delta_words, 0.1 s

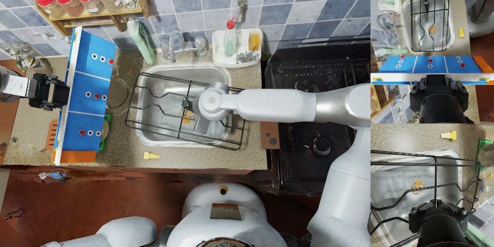R -137 860 310, -45 85 29, -84 -51 18, 6. L -474 589 274, -1 97 26, -21 25 -94, 56. Camera 1363, -15 95 27, 99 16 0

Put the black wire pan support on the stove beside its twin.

R right 36 up 3 near 8 cw 4 close 6 L right 0 tipaway 0 close 41
